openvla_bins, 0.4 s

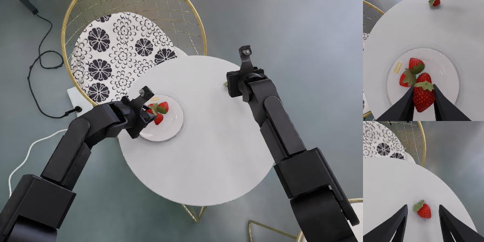R 166 -140 908, -20 -39 90, 97 -21 12, 45. L -89 -20 853, 56 -11 82, 59 75 -30, 25. Camera 851, 3 -40 -91

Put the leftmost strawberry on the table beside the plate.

128 128 128 128 128 128 117 128 128 128 128 128 128 62
